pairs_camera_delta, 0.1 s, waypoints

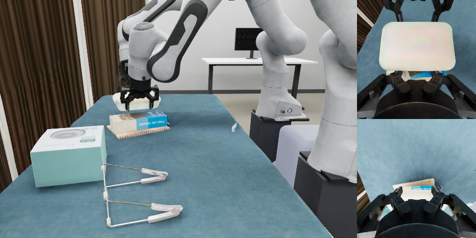R -197 -96 1132, 10 99 -1, 95 -9 31, 85. L -154 -44 1012, -14 74 66, 94 -10 31, 81. Camera 360, 0 -95 -31

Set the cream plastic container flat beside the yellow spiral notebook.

R: position x=+22 y=+22 z=-64 rotation rx=-0.6 ry=+0.2 rz=-0.3 | L: position x=+15 y=+13 z=-56 rotation rx=+1.5 ry=-1.7 rz=-0.2
